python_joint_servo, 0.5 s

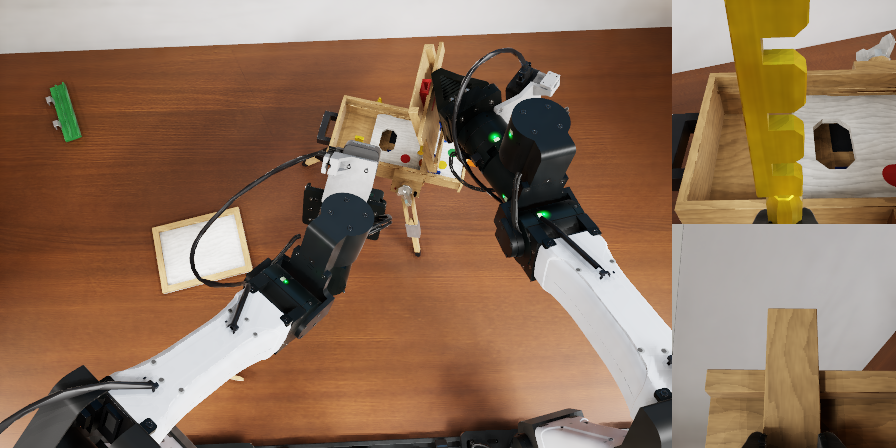R joints 12 83 56 16 -10 74, 452 -124 297, 91 37 -18, -7 -29 -95, 17. L joints -44 87 51 14 -26 -9, 373 -13 216, 90 -27 -34, -29 -96 0, 8. Camera 27 32 896, 37 -2 -93, -5 -100 0
right.servo_j([0.214, 1.441, 0.972, 0.287, -0.178, 1.291])
right.gripper.move(0.017)
left.servo_j([-0.771, 1.520, 0.888, 0.250, -0.462, -0.163])
left.gripper.move(0.008)

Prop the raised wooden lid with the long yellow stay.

right.gripper.move(0.000)
left.servo_j([-0.747, 1.559, 0.932, 0.232, -0.433, -0.174])
left.gripper.move(0.000)
